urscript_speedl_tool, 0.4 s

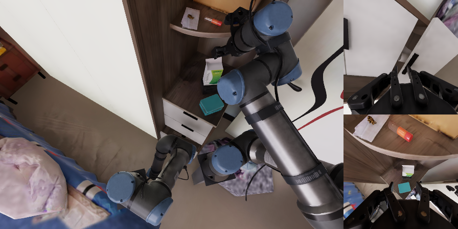R 212 545 518, -10 88 47, 98 -1 21, 69. L 57 1397 351, 25 31 92, 29 88 -38, 30. Camera 1648, 0 91 42, 100 0 0

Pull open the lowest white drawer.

speedl(in_tool([0.000, 0.000, 0.000, 0.00, 0.00, 0.00]), a=5) # right
rq_move(57) # right
speedl(in_tool([0.080, -0.014, 0.036, -0.61, -0.14, -0.76]), a=5) # left
rq_move(166) # left
